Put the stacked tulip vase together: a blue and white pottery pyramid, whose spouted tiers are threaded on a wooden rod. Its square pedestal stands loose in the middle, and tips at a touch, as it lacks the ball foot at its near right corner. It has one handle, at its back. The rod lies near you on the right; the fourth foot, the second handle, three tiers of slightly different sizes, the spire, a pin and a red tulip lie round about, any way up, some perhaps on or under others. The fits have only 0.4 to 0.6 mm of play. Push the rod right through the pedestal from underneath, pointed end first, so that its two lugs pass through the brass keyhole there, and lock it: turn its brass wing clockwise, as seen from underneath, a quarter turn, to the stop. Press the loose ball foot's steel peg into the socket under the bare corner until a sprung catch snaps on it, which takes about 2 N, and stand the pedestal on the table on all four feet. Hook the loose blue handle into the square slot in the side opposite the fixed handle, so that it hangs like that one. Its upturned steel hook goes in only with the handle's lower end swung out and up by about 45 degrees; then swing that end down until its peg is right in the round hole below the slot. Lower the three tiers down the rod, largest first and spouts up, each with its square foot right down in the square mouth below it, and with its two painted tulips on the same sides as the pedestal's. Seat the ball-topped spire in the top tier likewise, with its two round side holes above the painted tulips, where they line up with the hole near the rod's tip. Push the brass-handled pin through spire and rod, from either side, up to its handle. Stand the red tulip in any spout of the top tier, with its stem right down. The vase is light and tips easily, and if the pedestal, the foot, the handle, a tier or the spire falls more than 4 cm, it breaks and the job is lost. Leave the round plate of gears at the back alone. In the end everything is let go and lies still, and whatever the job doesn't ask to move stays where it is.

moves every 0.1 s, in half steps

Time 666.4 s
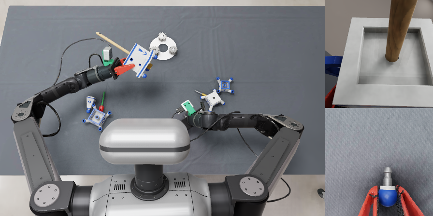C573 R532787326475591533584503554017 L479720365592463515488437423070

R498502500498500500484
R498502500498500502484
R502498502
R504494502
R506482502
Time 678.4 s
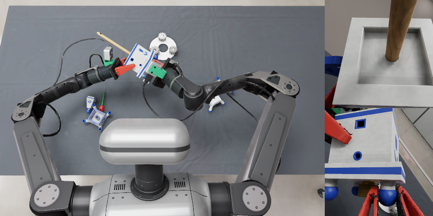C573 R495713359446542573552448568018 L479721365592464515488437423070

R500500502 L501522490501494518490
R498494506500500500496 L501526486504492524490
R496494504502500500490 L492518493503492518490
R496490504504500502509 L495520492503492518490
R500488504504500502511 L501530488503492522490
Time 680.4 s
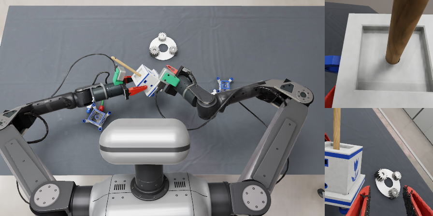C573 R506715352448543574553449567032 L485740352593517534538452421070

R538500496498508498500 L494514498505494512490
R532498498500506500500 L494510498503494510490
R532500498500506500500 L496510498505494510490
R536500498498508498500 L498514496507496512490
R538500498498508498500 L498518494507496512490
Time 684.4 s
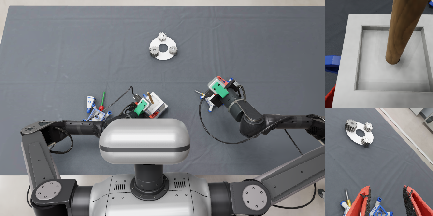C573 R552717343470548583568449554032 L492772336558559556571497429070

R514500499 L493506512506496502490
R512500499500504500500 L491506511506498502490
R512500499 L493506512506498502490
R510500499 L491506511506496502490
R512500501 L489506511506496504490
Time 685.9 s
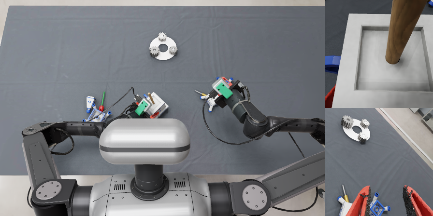C573 R555717342472548583569449552032 L493773336559557557570499429070

R506498500 L487512509502496502490
R506498500 L487512509502494504490
R504500500 L490510505
L490510503
L490508503
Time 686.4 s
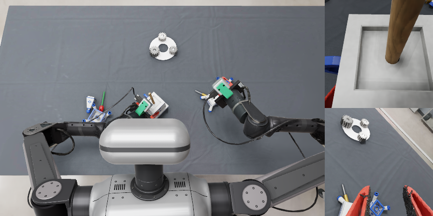C573 R556717342472548583569449552032 L493773336559557558570500429070

L490508503
L492506503
L494506504
R490508497498496498500 L496504504
R482514493496490494500 L496504502
R474518492494488494500 L496504502
R470520492492486493500 L496502502
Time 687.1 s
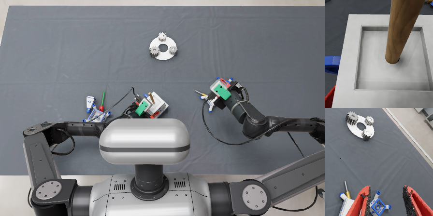C573 R554720341470551581564448557032 L493773337558557558571500429070

R468522492494486494500 L496502502
R476514494496490498500 L496502502
R476516494496490496500 L496502502
R476518494494488494500 L496504502
R470522492492486493500 L496504500
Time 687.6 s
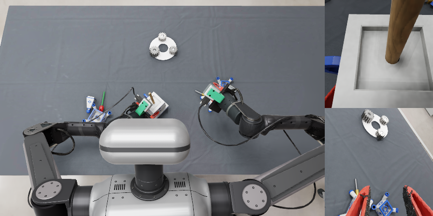C573 R549724339466556575555447565032 L493773337558557558571500429070

R470520492494486494500 L496502502
R468520492494486496500
R476516494496490498500
R478516495496490496500
R476520492494488494500
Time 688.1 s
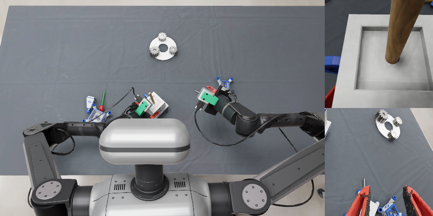C573 R544728336462561570546447571032 L493773337558557558571500429070

R472522492492486493500
R470522492492486493500
R470520492494486494500
R478514495496490496500
R478514495496492496500 L500500500500500500514
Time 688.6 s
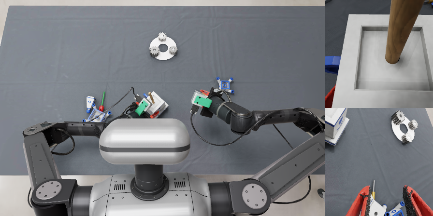C573 R539732334459566563535448578032 L493773337558557558571500429070

R476518492494488494500 L500500500500500500508
R471522490494486494500 L500500498500500500505
R472520492494488496500 L510492493
R471522490492486493500 L512492493
R478516495494490496500 L510494493
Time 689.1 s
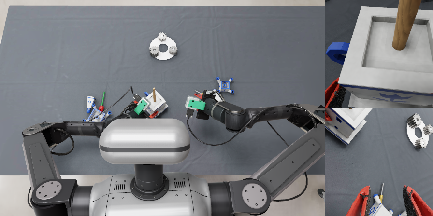C573 R534736332457572555524450583032 L491774338556558559572501431078

R476514494496490496500 L508494495500504498515
R474518492494488494500 L506494494500502498515
R471522490494486494500 L502496496500502498508
R471520490494486494500 L502496494
R471522490492488493500 L500496496
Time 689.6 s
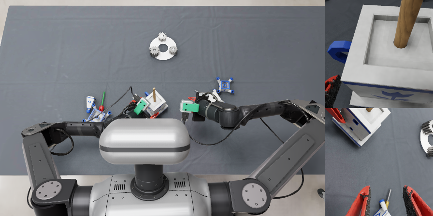C573 R529740330457576548512452587032 L490774338556558559572501431092

R476514494496492496500 L504494496
R476514492496490496500 L502492494
R477520490494488496500 L501488490
R473522490492486493500 L499486490
R471520490492486493500 L497488490
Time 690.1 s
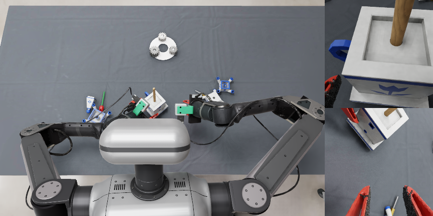C573 R525744328457581540501456590032 L490773336557557559572501430092

R469520490494486494500 L495490492
R476516492496490496500 L498492494
R476516492496490496500 L495488490
R474518492494490494500 L493482488
R471520490494488494500 L489482485
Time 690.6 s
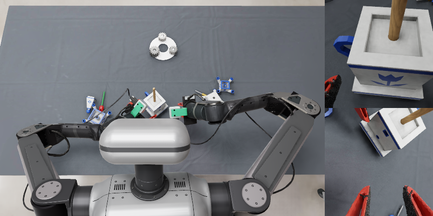C573 R520748326458584533491459591032 L488771334557558559571501430092

R469520488494486494500 L487482487502502502500
R471522486492486493500 L489482485
R477516490494490496500 L493486490
R480512495496494498500 L491482489504506502500
R484510495498494498500 L489476489506508506500
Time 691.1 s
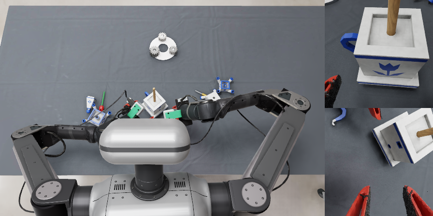C573 R516751324459587527482463591032 L485768332557558559570503429092

R482512495496492496500 L485474489506508506500
R482512495496492496500 L487474491506510504500
R480512495496492498500 L484476493507512508500
R480512493496492498500 L484472495509516513500
R480514493496492496500 L486470495511518515500
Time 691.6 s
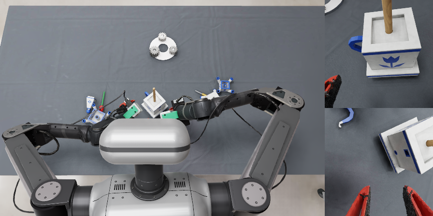C573 R513754322461589522474467591032 L480762329557560556561515422092

R484510493498494498500 L490478499507510508500
R482510493496494498500 L490480497507512508500
R482512493496492496500 L488478493511518513500
R480512495496492496500 L486474495511516513500
R479514491496492496500 L484476495511518515500
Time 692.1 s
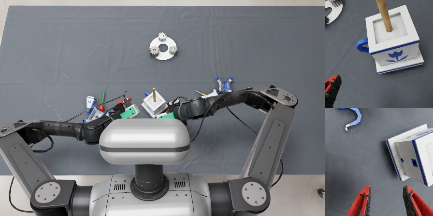C573 R510756321463591517468470590032 L477758329557562554548528417092

R479516491496490496500 L482476495515522517500
R479512491496492498500 L486480497511516513500
R478514493494492496500 L484484495511518513500
R478516493494490494500 L482482493515524519500
R480510493496494498500 L484486497509514513500
